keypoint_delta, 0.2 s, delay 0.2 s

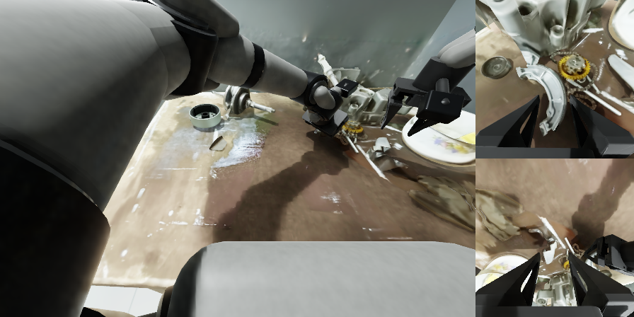R 361 223 316, -1 100 0, -85 0 53, 49. L 292 315 452, 60 68 41, 56 0 -83, 53. Base. Camera 338, 0 71 70, 100 1 0

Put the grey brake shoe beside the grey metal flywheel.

R500500500504500498496500502 L504502502501502497496500504 B500500500
